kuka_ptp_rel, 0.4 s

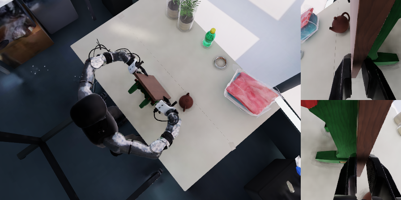R joints -71 -64 86 25 50 -34 43, 347 -79 138, 27 85 -45, 87 -1 50, 13. L joints -81 60 -109 37 -68 -48 -50, 348 92 142, 22 -88 -42, -87 1 -49, 13. Camera 107 -282 1257, 15 21 -97, 79 -61 -1

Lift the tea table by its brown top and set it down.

R: PTP_REL {A1 2.97, A2 -7.04, A3 0.12, A4 -12.29, A5 -17.91, A6 -3.27, A7 -21.46}
R: GRIP(0.0)
L: PTP_REL {A1 0.25, A2 8.56, A3 -1.27, A4 -10.37, A5 24.93, A6 -6.85, A7 27.89}
L: GRIP(0.0)
